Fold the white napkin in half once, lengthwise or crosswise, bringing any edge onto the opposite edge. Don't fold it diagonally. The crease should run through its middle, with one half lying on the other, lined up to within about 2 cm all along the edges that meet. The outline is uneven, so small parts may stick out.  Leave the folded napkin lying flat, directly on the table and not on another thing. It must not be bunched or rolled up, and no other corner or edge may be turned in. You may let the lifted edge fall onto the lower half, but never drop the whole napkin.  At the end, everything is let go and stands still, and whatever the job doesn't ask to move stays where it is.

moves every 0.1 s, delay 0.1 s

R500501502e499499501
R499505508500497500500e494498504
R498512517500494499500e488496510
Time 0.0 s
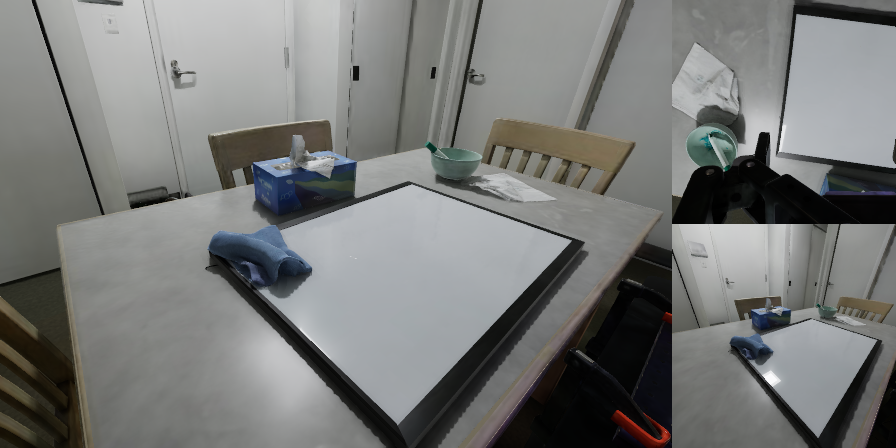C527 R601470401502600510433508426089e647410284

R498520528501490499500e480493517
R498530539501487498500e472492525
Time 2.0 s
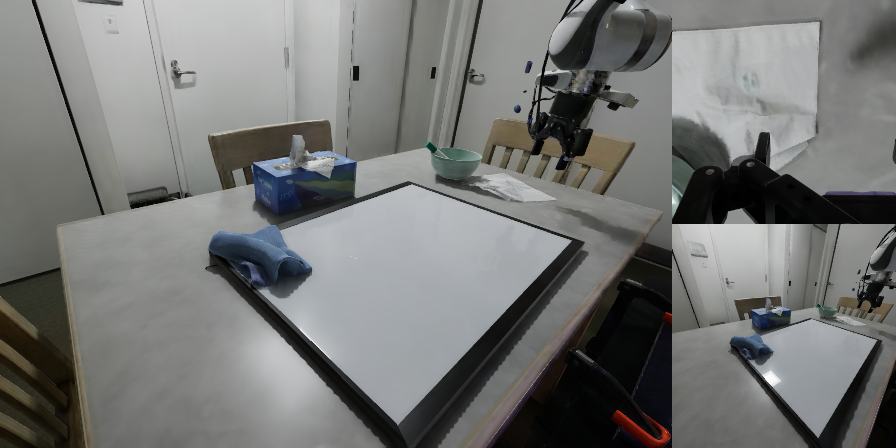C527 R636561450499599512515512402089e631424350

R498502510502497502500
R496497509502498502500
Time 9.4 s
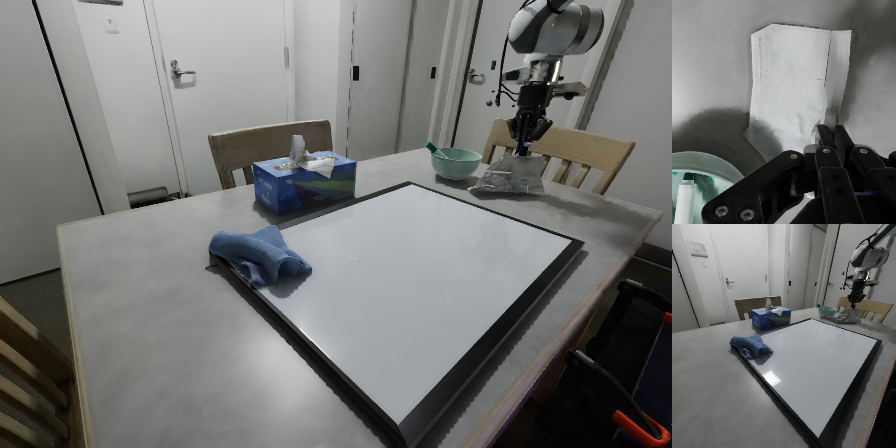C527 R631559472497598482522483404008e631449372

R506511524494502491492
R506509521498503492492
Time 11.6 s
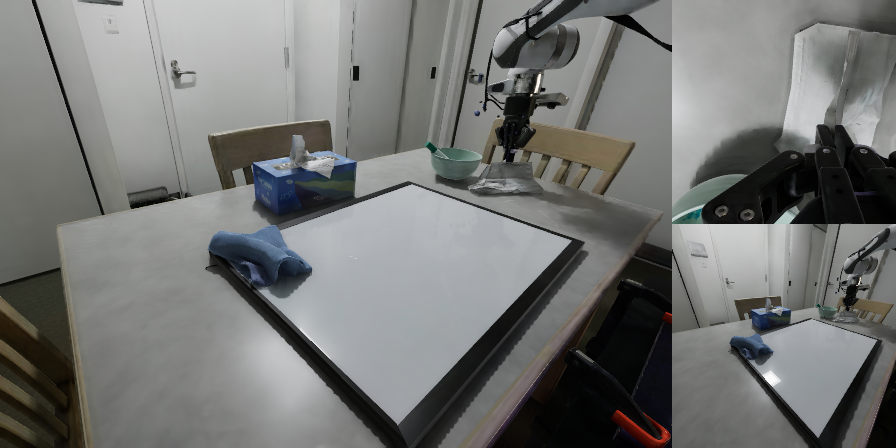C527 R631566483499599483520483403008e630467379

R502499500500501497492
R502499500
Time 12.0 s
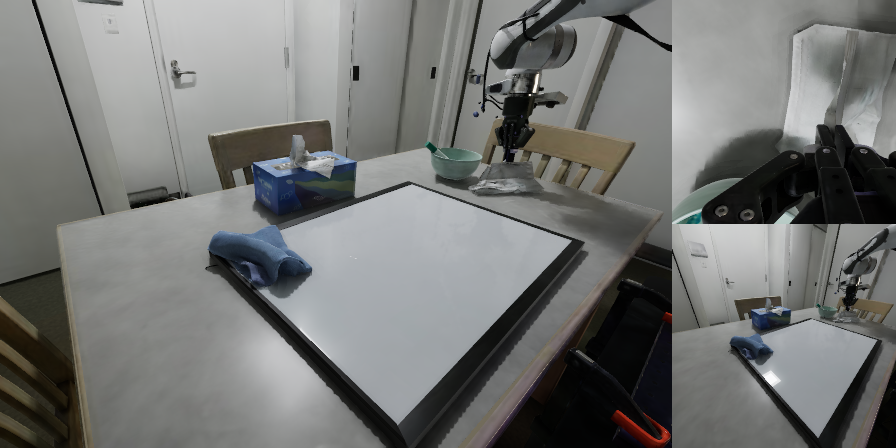C527 R631566483502599483519483403008e629467379

R503499500
R502499500
hold
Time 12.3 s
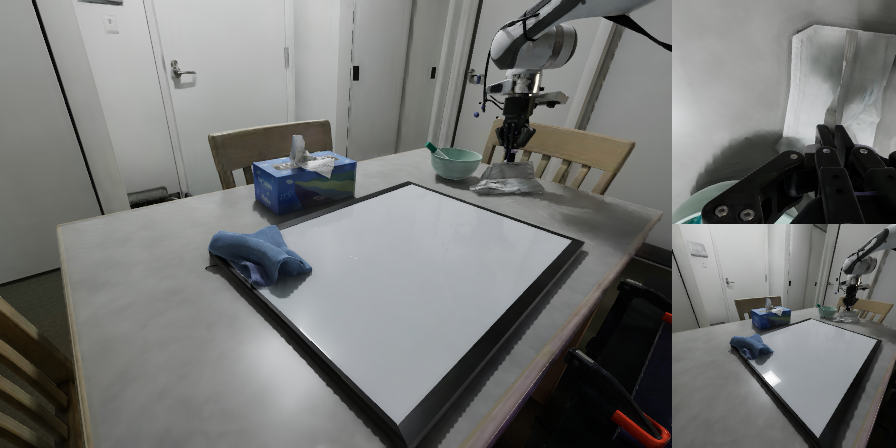C527 R631566483502599483519483403008e629467379

hold
hold
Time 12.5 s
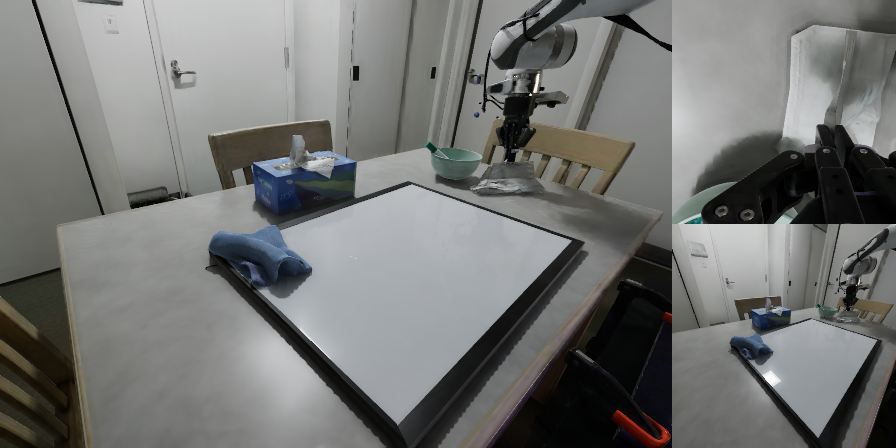C527 R631566483502599483519483403008e629467379

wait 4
R499504503501500500492
R499507506
R498510511504500501518
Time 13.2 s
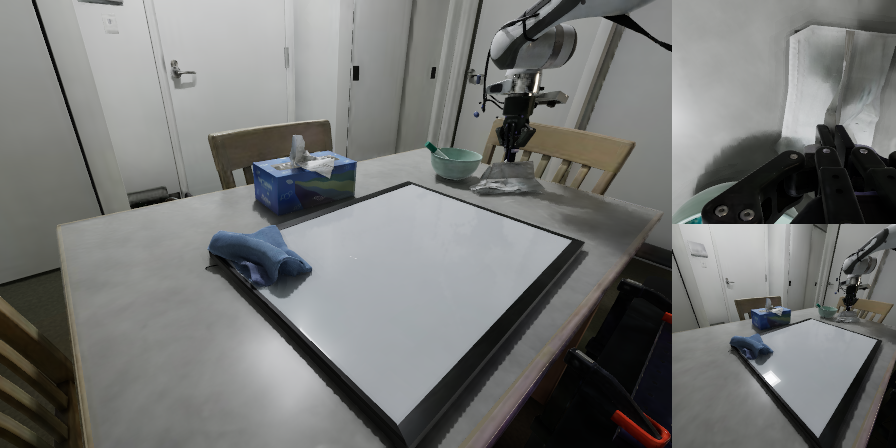C527 R631566483503599483518483403008e629467379

R497513515506500501518
R496513521509500502517
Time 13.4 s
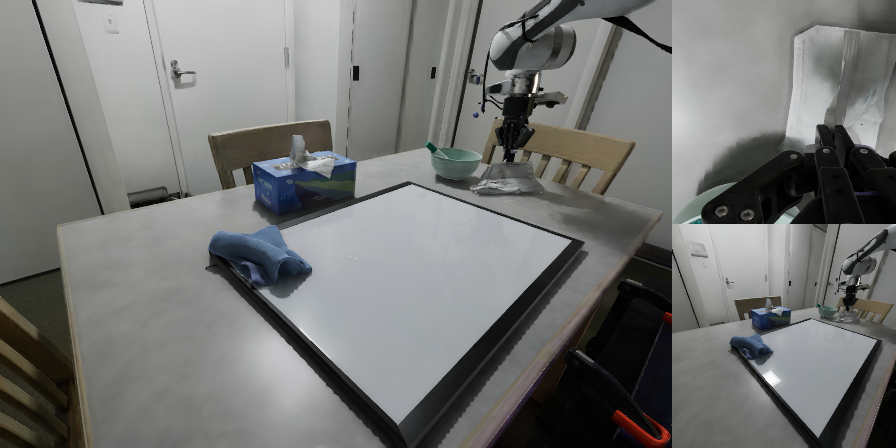C527 R631567484503599485519484403013e629468379

R494512525511500503508
R494499520511500503512
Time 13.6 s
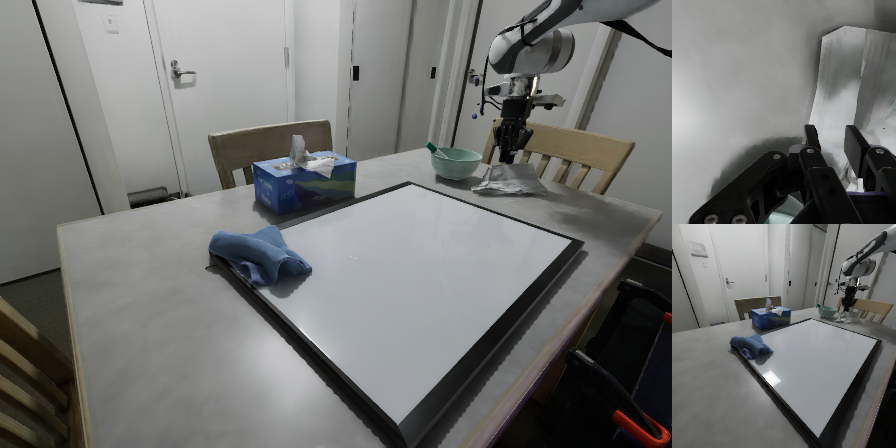C527 R631569488503599489519489402026e629469379

R494487514510500504513
R496467498509500504540
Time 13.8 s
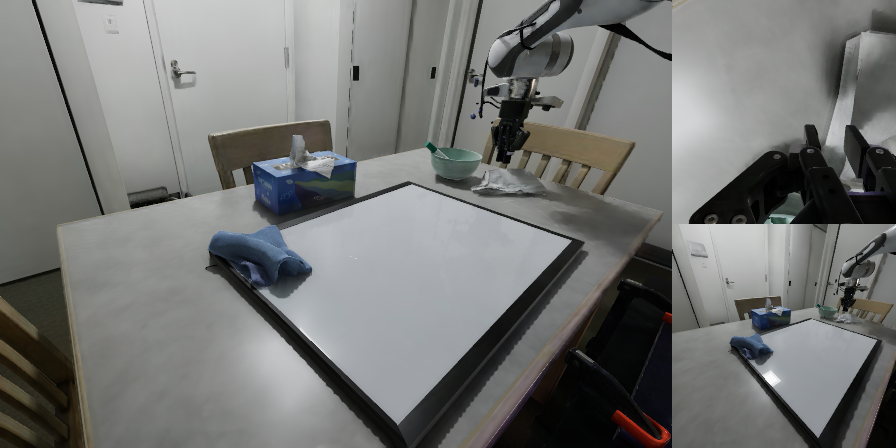C527 R631569492503600495519495402030e629469379

R497450483507500504540
R500438465504500504540
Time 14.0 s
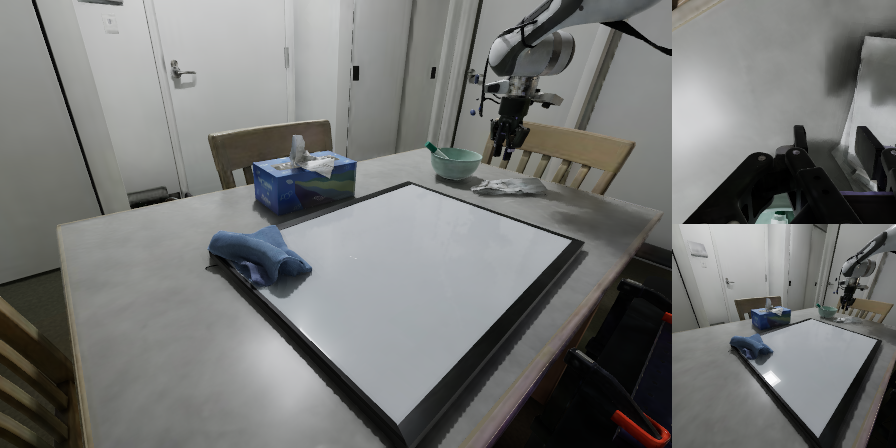C527 R631566495503600501519500402047e629466378

R502432451501500504537
R502450454500500504527
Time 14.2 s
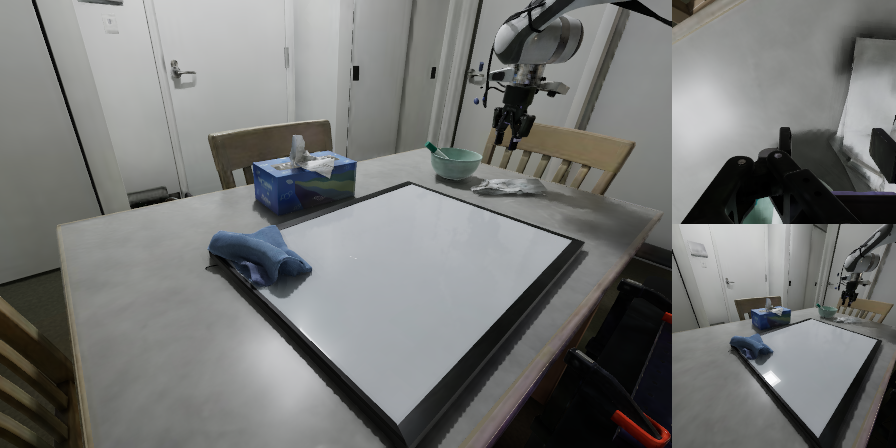C527 R631557493502600504519503402067e629458375

R500471461499500504517
R498491471499499504507
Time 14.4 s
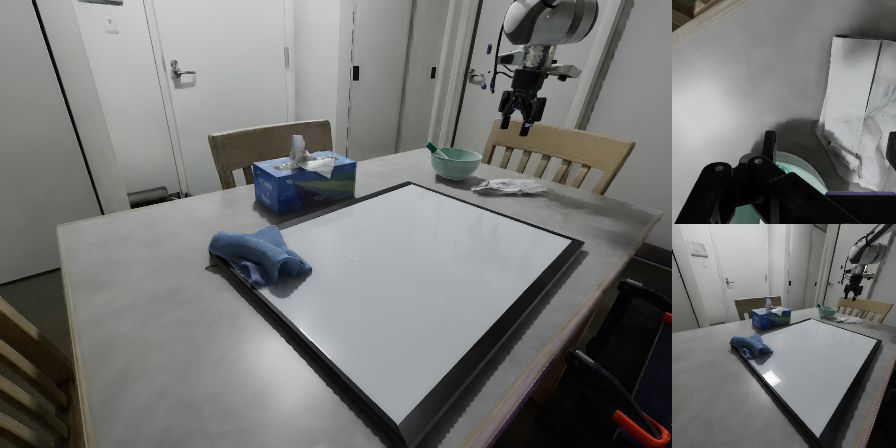C527 R632548489502600504518504402085e629449371

R497503479499499504500
R496506486500499504500
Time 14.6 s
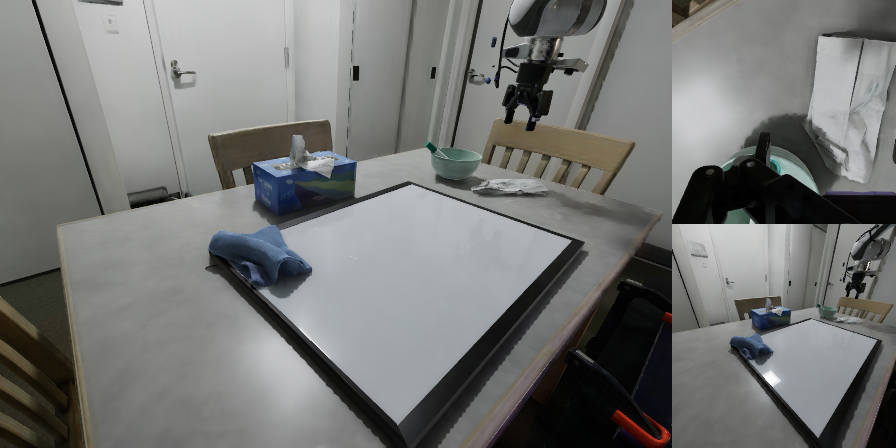C527 R633546486502600504518503402089e629445369

R496504489500499504500
R496500491500499504500
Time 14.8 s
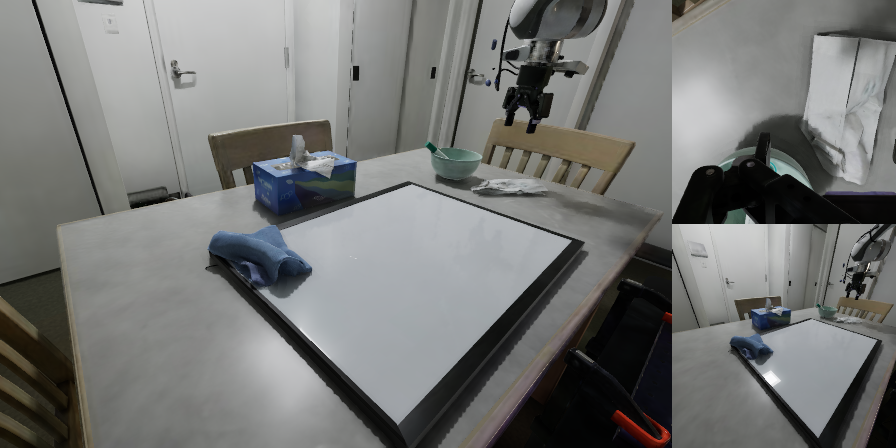C527 R633547485502600503518503402089e629444369

R496499492500499504500
R496498492500499504500
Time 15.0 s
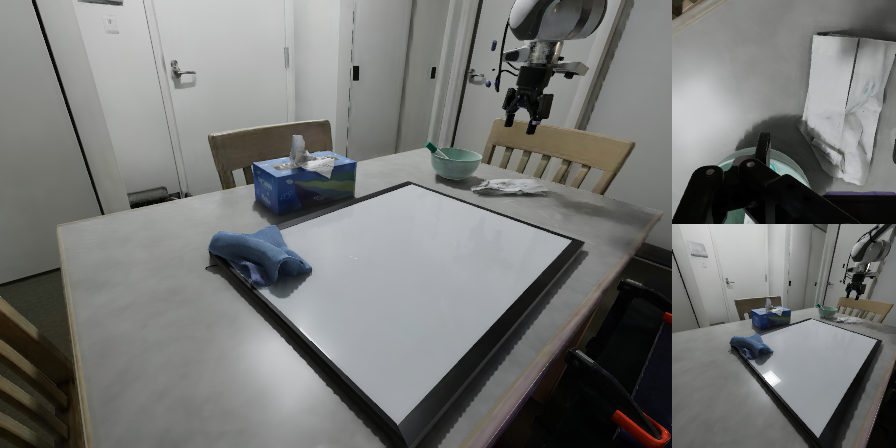C527 R633548485502600503518503402089e629444369

R496498492500499504500
R496498492500499504500
R496498492500499504500
R496498492500499504500
R496498493500499503500
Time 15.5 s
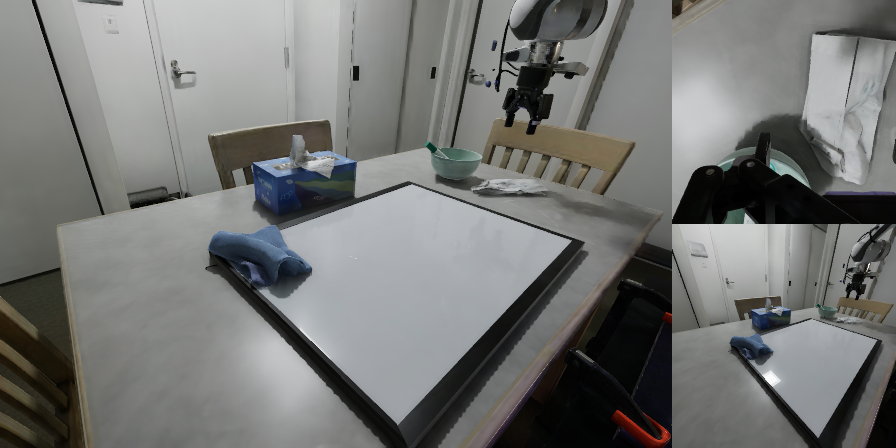C527 R632548484502600503518503402089e629444369

R496498494
R497499496
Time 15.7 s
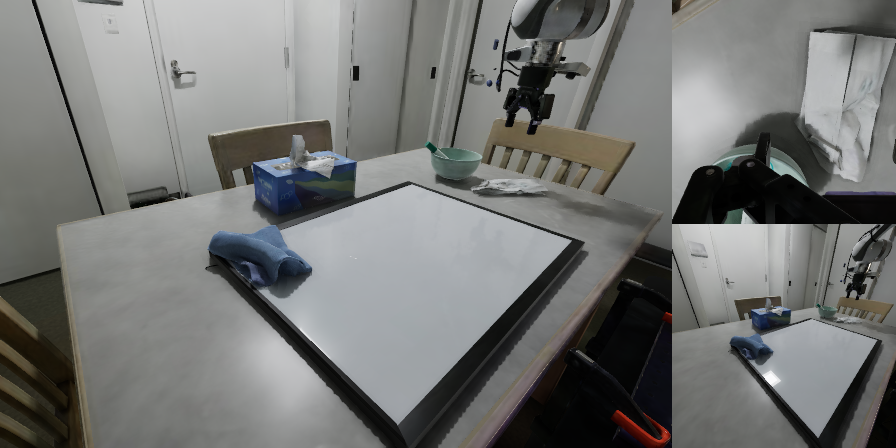C527 R632547484500600503518503402089e630443368

R496500498
R497500499
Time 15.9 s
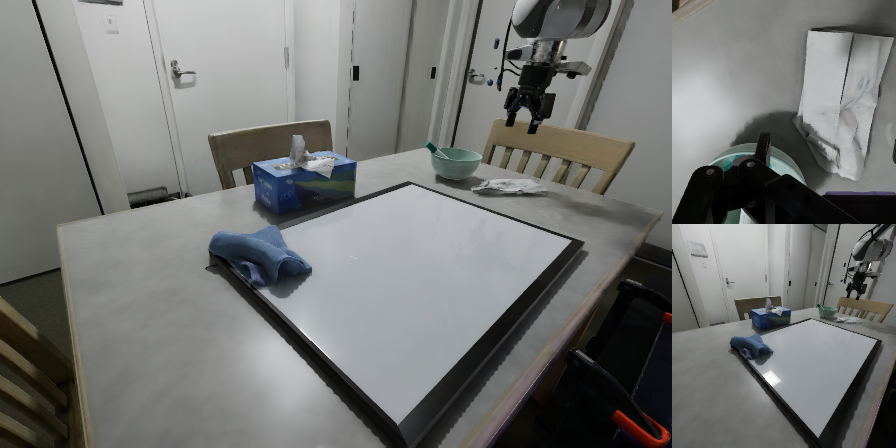C527 R632547483500600503518503402089e630443368

R497500499
R497500500
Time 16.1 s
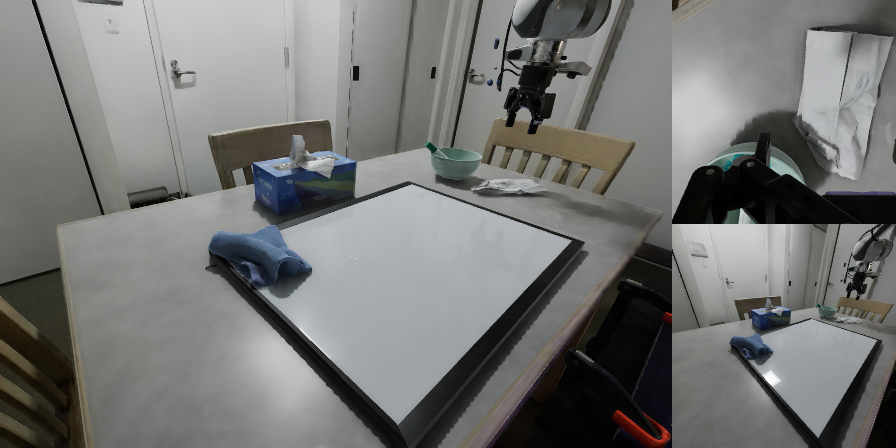C527 R632547483500600503518503402089e630443368

R497500500
R497500500
R497500500
R497500500
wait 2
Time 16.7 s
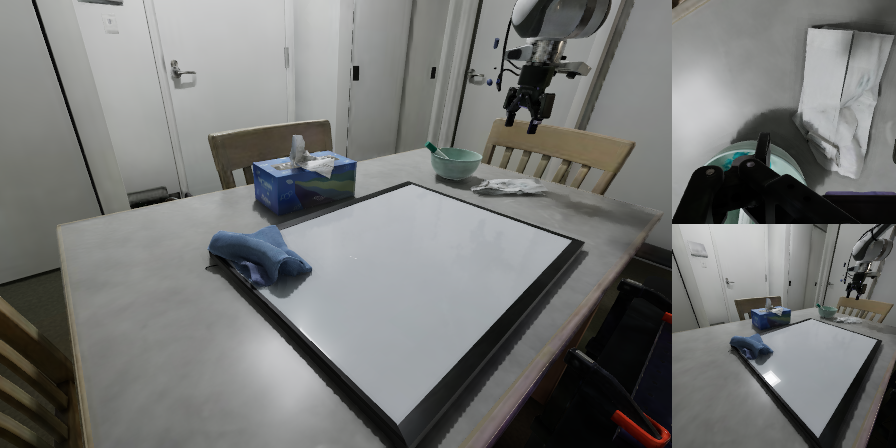C527 R632547483500600503518503402089e630442367

hold
hold
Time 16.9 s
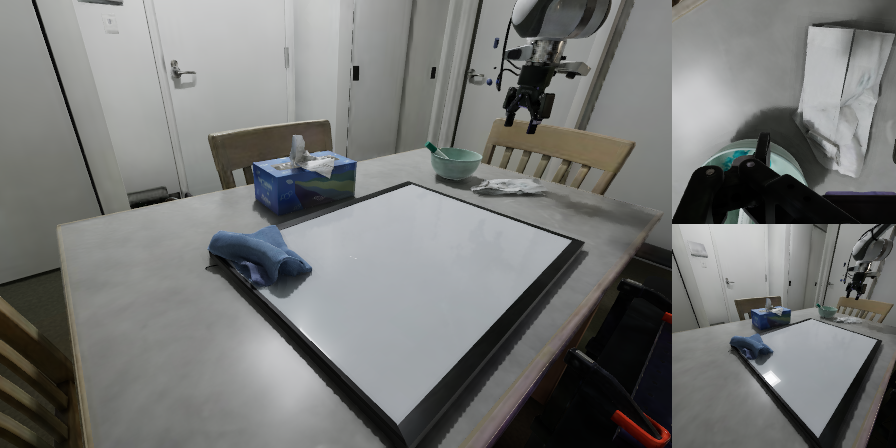C527 R631547483499600503518503402089e630442367

hold
hold
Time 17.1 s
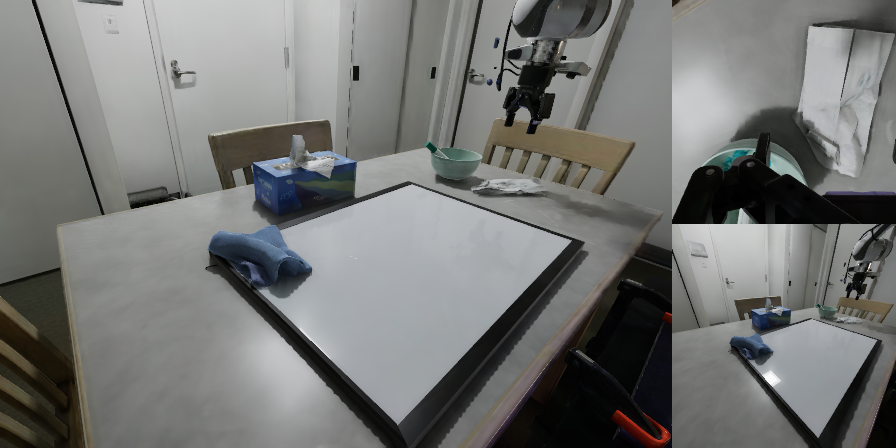C527 R631547483499600503518503402089e630442367

hold
hold
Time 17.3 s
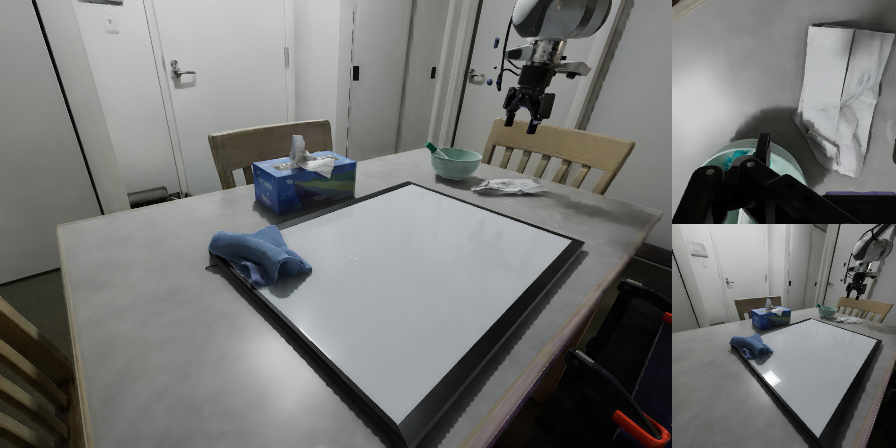C527 R631547483499600503518503402089e630442367

hold
hold
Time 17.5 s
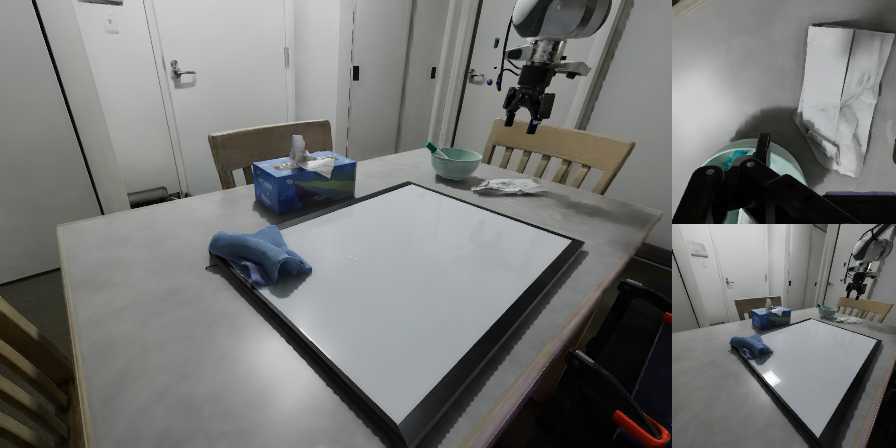C527 R631547483499600503518503402089e630442367

hold
hold
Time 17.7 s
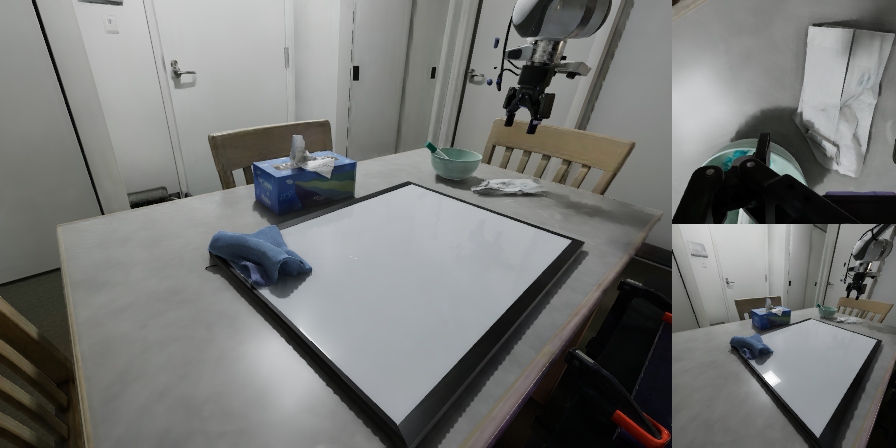C527 R631547483499600503518503402089e630442367

hold
hold
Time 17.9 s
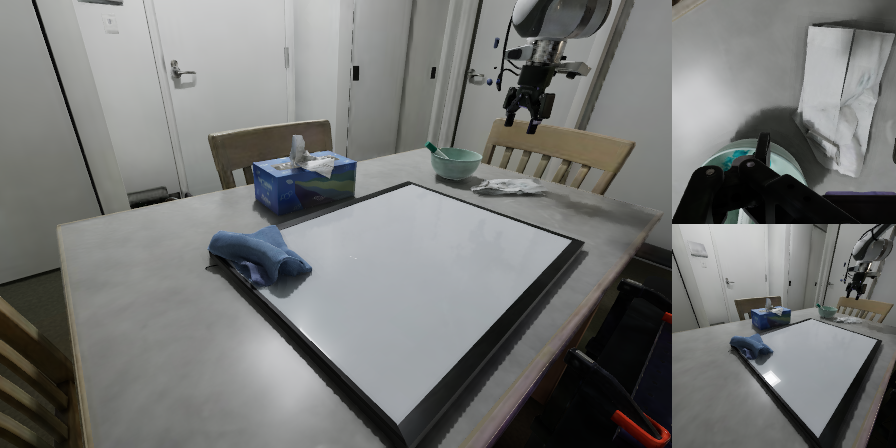C527 R631547483499600503518503402089e630442367

hold
hold
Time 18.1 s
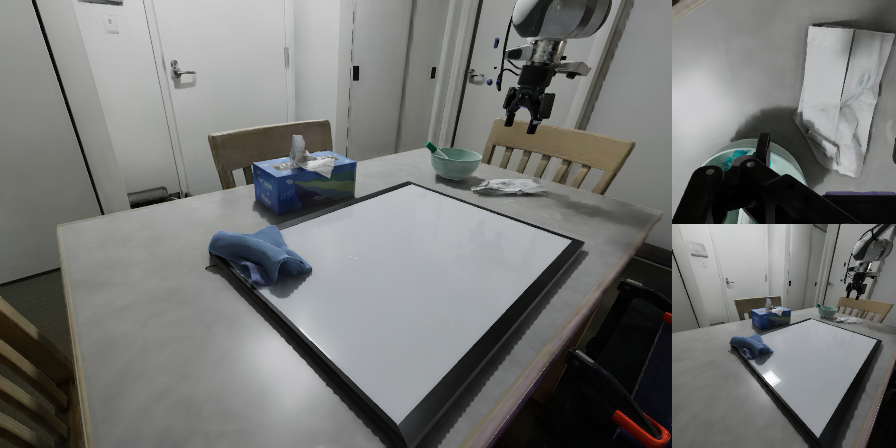C527 R631547483499600503518503402089e630442367

done
